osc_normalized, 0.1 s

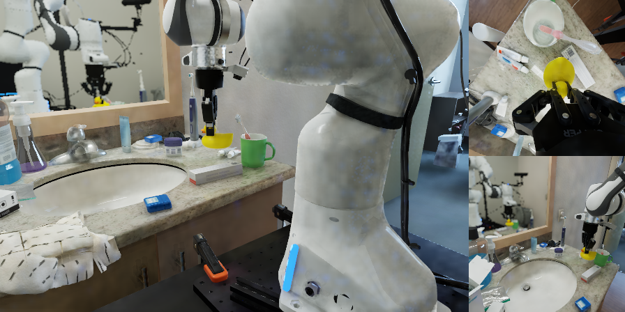R 493 -129 111, 0 -1 -100, -75 67 0, 23. Camera -217 347 307, 75 -59 -30, -62 -79 0

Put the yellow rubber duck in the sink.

[0.000, 0.000, 0.000, 0.000, 0.000, 0.000, 0.99]
